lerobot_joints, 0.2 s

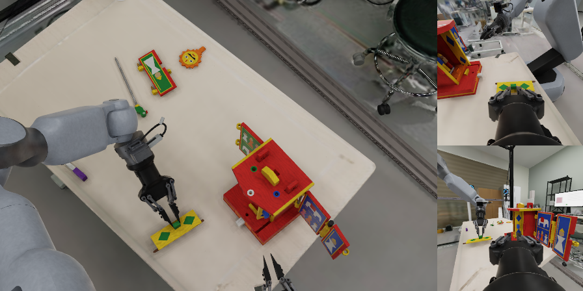R joints -60 63 -18 92 18 12 -20, 377 127 123, 47 88 -9, 88 -47 0, 16. L joints 34 -19 36 -66 -33 -41 67, 287 353 41, -12 -76 -64, -99 15 1, 17. Camera 106 -6 1335, 28 31 -91, 74 -67 0
{"right_j1.pos": -59.8, "right_j2.pos": 62.7, "right_j3.pos": -18.3, "right_j4.pos": 92.0, "right_j5.pos": 17.8, "right_j6.pos": 12.4, "right_j7.pos": -20.3, "right_grip.pos": 18, "left_j1.pos": 34.4, "left_j2.pos": -18.7, "left_j3.pos": 36.5, "left_j4.pos": -66.1, "left_j5.pos": -33.2, "left_j6.pos": -40.6, "left_j7.pos": 66.8, "left_grip.pos": 19}

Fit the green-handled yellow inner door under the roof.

{"right_j1.pos": -59.8, "right_j2.pos": 62.7, "right_j3.pos": -18.3, "right_j4.pos": 92.0, "right_j5.pos": 17.8, "right_j6.pos": 12.4, "right_j7.pos": -20.3, "right_grip.pos": 17, "left_j1.pos": 37.2, "left_j2.pos": -18.1, "left_j3.pos": 36.6, "left_j4.pos": -64.6, "left_j5.pos": -39.3, "left_j6.pos": -42.9, "left_j7.pos": 65.7, "left_grip.pos": 2}
